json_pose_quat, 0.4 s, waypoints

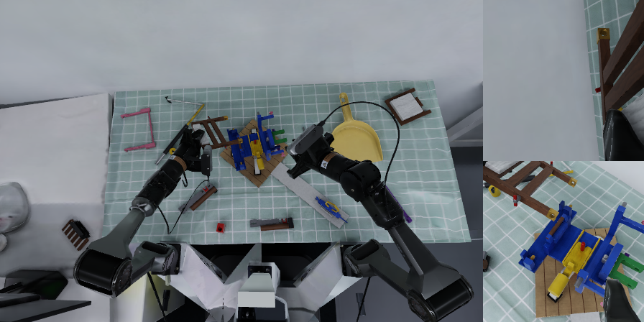R 275 -96 307, 55 53 -64, 70 -71 1, 22. L 356 176 196, 81 -33 -49, -47 13 -87, 15. Camera 0 -11 1062, 30 6 -95, 1 -100 -6
{"right": {"position": [0.275, -0.096, 0.307], "rotation": [0.156, -0.838, -0.345, -0.393], "gripper": 0.022}, "left": {"position": [0.356, 0.176, 0.196], "rotation": [0.269, -0.501, 0.702, -0.429], "gripper": 0.015}}

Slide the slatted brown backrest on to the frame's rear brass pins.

{"right": {"rotation": [0.157, -0.838, -0.346, -0.392], "gripper": 0.023}, "left": {"position": [0.346, 0.167, 0.203], "rotation": [0.338, -0.359, 0.754, -0.434], "gripper": 0.000}}
